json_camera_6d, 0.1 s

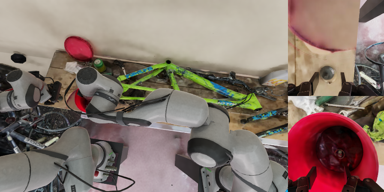R -287 16 849, -25 25 94, 96 20 20, 57. L -576 13 1003, 0 30 95, -11 95 -30, 45. Camera 1007, 0 -29 -96
{"right": {"position": [-0.287, 0.016, 0.849], "rotation": [0.137, -0.947, 0.291, 0.958, 0.201, 0.202], "gripper": 0.057}, "left": {"position": [-0.576, 0.013, 1.003], "rotation": [0.994, 0.103, -0.038, -0.109, 0.947, -0.301], "gripper": 0.045}}

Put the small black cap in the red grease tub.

{"right": {"position": [-0.287, 0.016, 0.849], "rotation": [0.137, -0.947, 0.291, 0.958, 0.201, 0.204], "gripper": 0.057}, "left": {"position": [-0.580, 0.008, 1.018], "rotation": [0.994, 0.104, -0.034, -0.110, 0.949, -0.295], "gripper": 0.046}}
